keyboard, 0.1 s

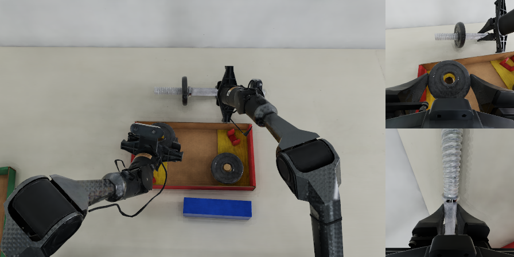R 96 876 531, -25 78 58, -3 59 -81, 24. L -86 847 359, 16 64 75, 98 1 -21, 94. Camera 909, 1 91 42, 100 -1 0

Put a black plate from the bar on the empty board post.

R> x24 L> x42
